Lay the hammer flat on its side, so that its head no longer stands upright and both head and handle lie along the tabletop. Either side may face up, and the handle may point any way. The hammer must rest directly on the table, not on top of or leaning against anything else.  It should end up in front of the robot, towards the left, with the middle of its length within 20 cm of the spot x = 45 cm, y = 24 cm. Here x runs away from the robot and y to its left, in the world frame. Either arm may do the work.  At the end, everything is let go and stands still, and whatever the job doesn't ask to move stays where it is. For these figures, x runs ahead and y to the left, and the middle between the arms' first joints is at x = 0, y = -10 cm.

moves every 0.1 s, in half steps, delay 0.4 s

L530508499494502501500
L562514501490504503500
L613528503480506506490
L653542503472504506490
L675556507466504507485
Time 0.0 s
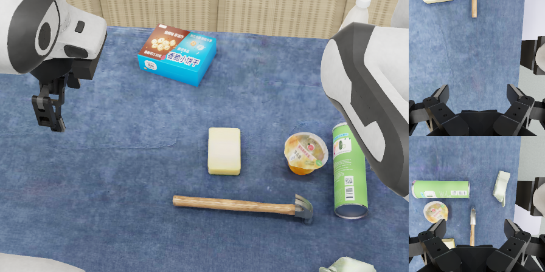C555 R570674370501600497489497401085e554588255 L443671386499600500488500401085e431588268

L682566511462504507494
L678574513460504507489
L674578515458504508494
L672582514458502508488
L672584514458502508493
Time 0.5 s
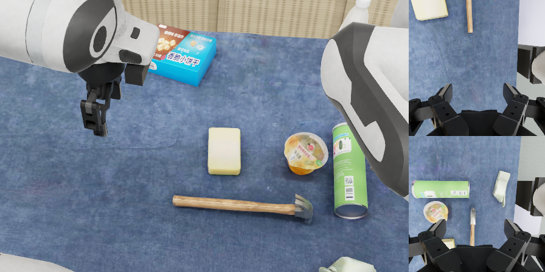C555 R570674370501600497489497401085e554588255 L463675385494600493483492402073e433585278

L670588512459502510487
L669592510459502511493
L663600510459502511487
L659606511459504515493
L648618514457506518491
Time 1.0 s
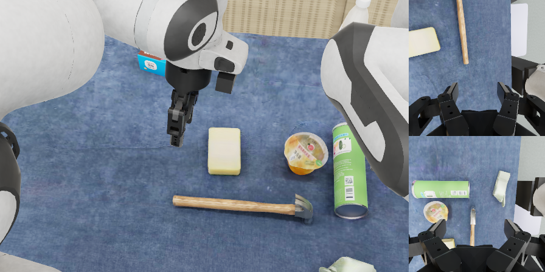C555 R570674370501600497489497401085e554588255 L493689386488596475479473406058e442581308

L638626514458508522500
L612630515458508524500
L590630515460506523500
L557608513468504521500
L533586515473504518500
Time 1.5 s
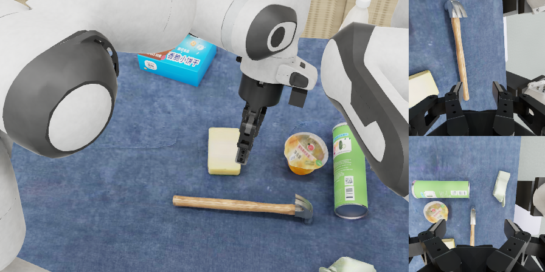C555 R570674370501600497489497401085e554588255 L521706385481587455477451416043e457593340

L513550517485502513500
L505520516493502511500
L501502514499502508500
L497492510503502508500
L497494508503502508500
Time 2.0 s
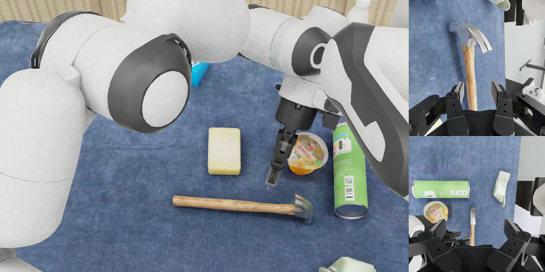C555 R570674370501600497489497401085e554588255 L535726385472573437480431430042e472617361

L494500504503502508500
L492502503501502508500
L492502503501502508500
L492502503501502508500
L492504503503502508500
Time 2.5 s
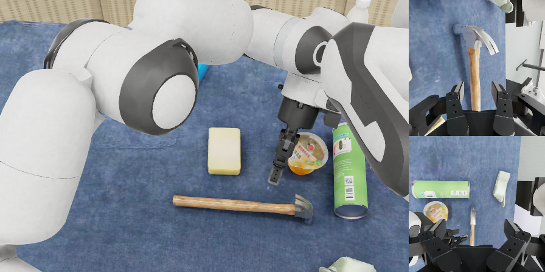C555 R570674370501600497489497401085e554588255 L536727386471571436480430432042e474622363

L494504502503502508500
L487522489503502508500
L482540477503502508500
L477556466502502506500
L475564460502502506500
L473560460502502506500
L478542472502502506500
L480532480
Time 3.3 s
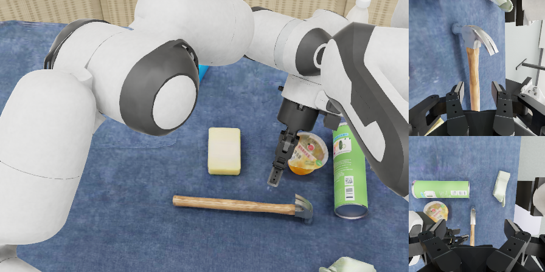C555 R570674370501600497489497401085e554588255 L536729385471570436480429432042e474622363

L483526483
L483524485
L483524483
L483520485
L483518485
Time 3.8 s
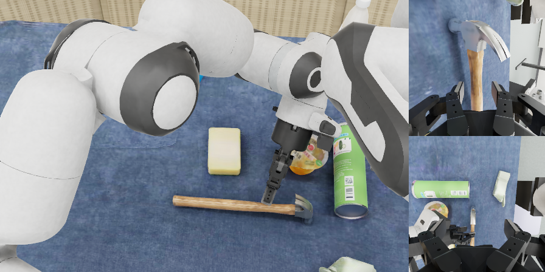C555 R570674370501600497489497401085e554588255 L533736379470570435481429433042e475622363

L483518487
L483516487
L483512489
L485510491
L486506495
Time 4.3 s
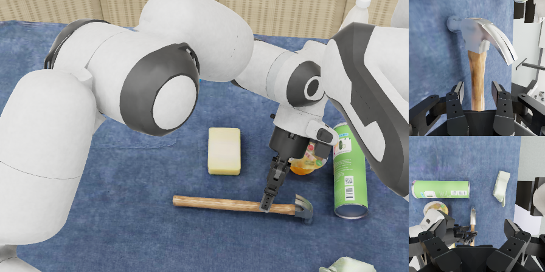C555 R570674370501600497489497401085e554588255 L532740377470570435481429433042e475622363

L488504497
L488504499504502504460
L488502499504502504460
L488502499504502504460
L488502499504502504473
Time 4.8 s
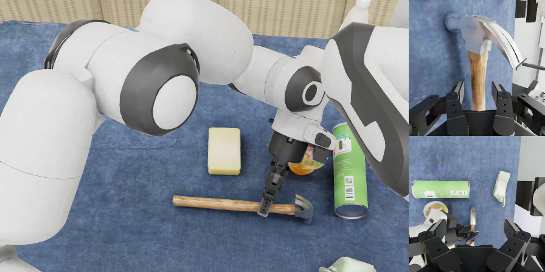C555 R570674370501600497489497401085e554588255 L531741376470570435481429433042e475622363

L488504497504502504479
L488504497504502504479
L488504497504502504479
L488504497
L488504497
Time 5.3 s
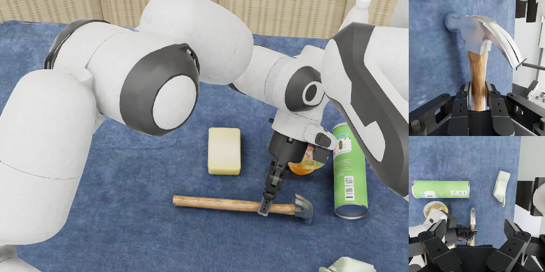C555 R570674370501600497489497401085e554588255 L532741376470570435481429433021e475622363

L488504497
L488504499
L490504499
L494502501
L494502501
L496502500
L496502500
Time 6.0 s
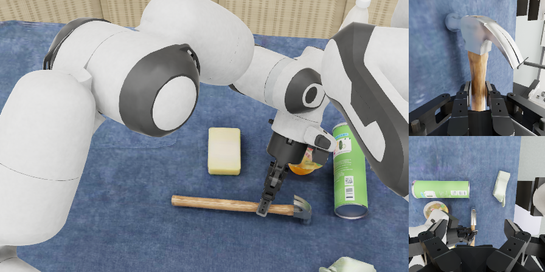C555 R570674370501600497489497401085e554588255 L531741375468570436481430432021e475621362

L496502500
L496502500
L496502500
L496502500
L496502500
L485484507504494502490
L473466514508490499490
L454452528520482498490
L439438537528472498490
L448438528524476496490
L440436527526472498490
L440442525528470498490
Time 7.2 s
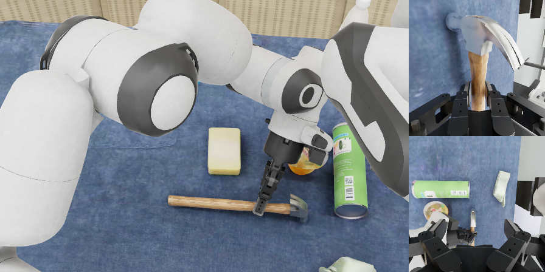C555 R570674370501600497489497401085e554588255 L528741377469572438483432429021e473618361

L457456518522474496490
L450462520524472498490
L446464527526470498490
L458470524522474498490
L448468528524472500490
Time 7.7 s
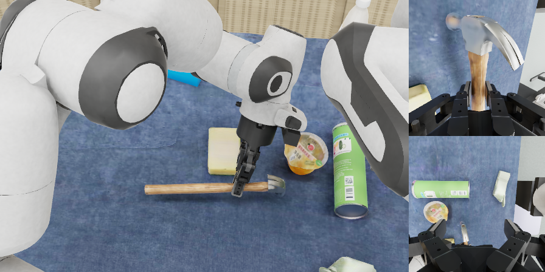C555 R570674370501600497489497401085e554588255 L516735385476583449495446416021e465605354

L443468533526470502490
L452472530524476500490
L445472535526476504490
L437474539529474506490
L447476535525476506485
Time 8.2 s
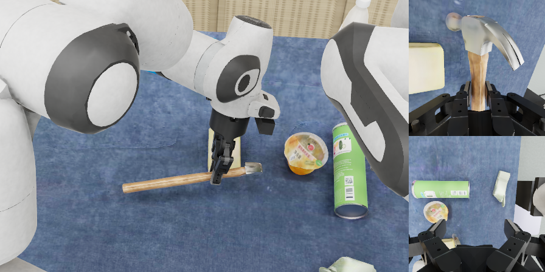C555 R570674370501600497489497401085e554588255 L505732390482590460510461409021e458596347

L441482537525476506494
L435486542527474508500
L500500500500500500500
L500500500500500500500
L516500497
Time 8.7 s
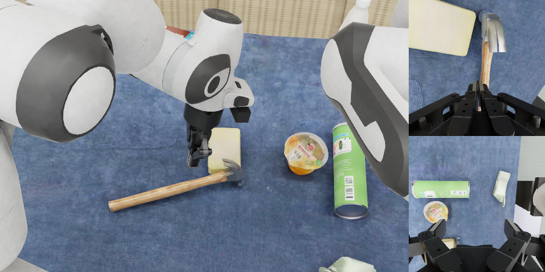C555 R570674370501600497489497401085e554588255 L493730397484595473525477406001e453591340

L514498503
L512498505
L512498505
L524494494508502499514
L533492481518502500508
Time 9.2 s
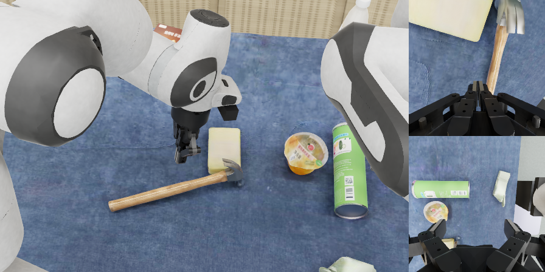C555 R570674370501600497489497401085e554588255 L488729398483596477530483406001e452589338

L547480462535502505521
L555468441545502508509
L558454431551502508525
L556446429555502507514
L543452440555502507520
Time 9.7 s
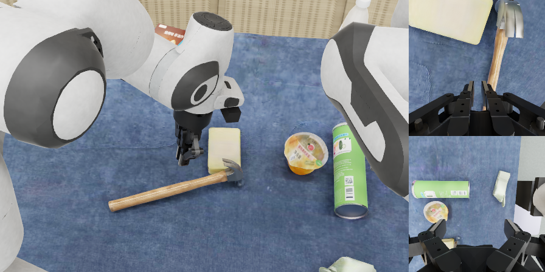C555 R570674370501600497489497401085e554588255 L489730398482597482530488405011e452588336

L534462453553500508508
L524482470545498506507
L517500485539498507500
L510510497528498504500
L506514503520498504500
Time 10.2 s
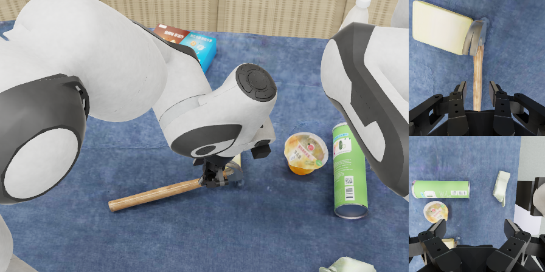C555 R570674370501600497489497401085e554588255 L499725387475596514527521406038e451584323

L506510505510498503500
L509508507504498502500
L511508507
L511508507
L511508507
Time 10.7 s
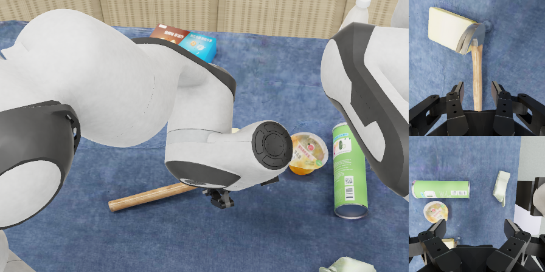C555 R570674370501600497489497401085e554588255 L500724383472589535526542413042e451583318

L511508507
L511508507
L511506507
L513506507
L511502507
L507500507
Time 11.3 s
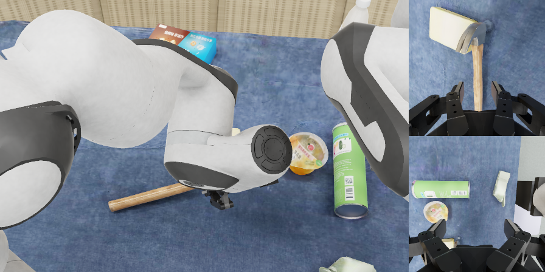C555 R570674370501600497489497401085e554588255 L500724383472589536526543414042e451583319

L505498508
L503498508
L503498508
L502498506
L502500504
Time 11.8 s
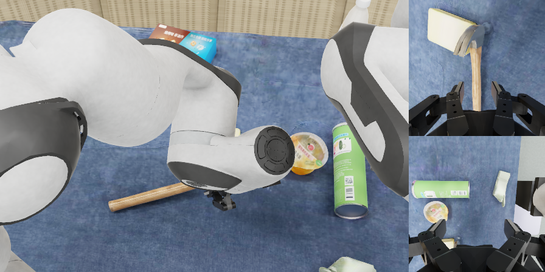C555 R570674370501600497489497401085e554588255 L501725383472589536526543414042e452583320

L502500504
L502500504
L502500504
L502500504
hold
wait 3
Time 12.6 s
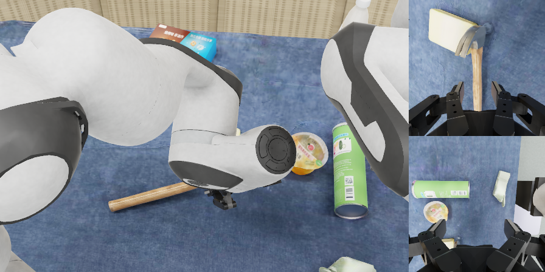C555 R570674370501600497489497401085e554588255 L502725384471589536526544414042e452583320

hold
hold
L491520509
L485540517
L480560522
